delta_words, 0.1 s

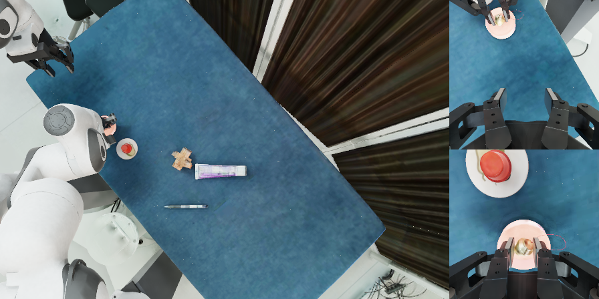R -394 1014 167, -8 99 12, -89 -2 -46, 23. L -488 912 324, 7 94 -33, -98 0 -20, 48. Camera 1048, 0 100 9, 100 0 0

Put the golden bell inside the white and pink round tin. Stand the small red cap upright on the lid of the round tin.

R left 2 down 9 away 6 cw 1 tipright 1 close 19 L left 1 tipaway 0 close 1
